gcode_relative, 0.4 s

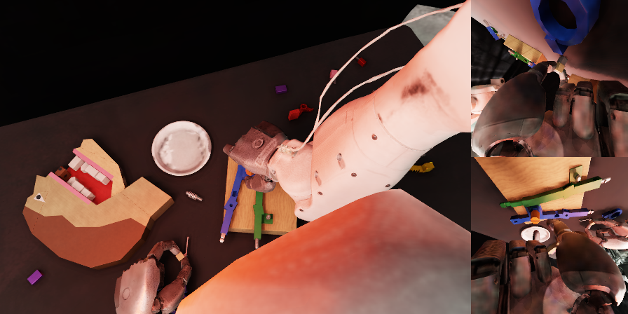R 409 -47 107, 12 2 -99, -99 -4 -12, 26, tips -52 -75 197, -49 -109 197, -28 -77 96, -8 -81 89, 9 -88 81. L 311 130 27, 31 -63 -71, 91 42 3, 11, tips -49 83 191, -48 103 192, -29 79 95, -10 81 92, 9 87 82. Camera 186 62 801, 34 -14 -93, -37 -93 0

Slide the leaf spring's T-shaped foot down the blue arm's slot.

T1 G91 G1 X0.0 Y0.0 Z0.0 A0.0 B0.0 C0.0 S29.1
T2 G91 G1 X0.1 Y-0.2 Z18.1 A-0.1 B-0.2 C0.0 S0.0
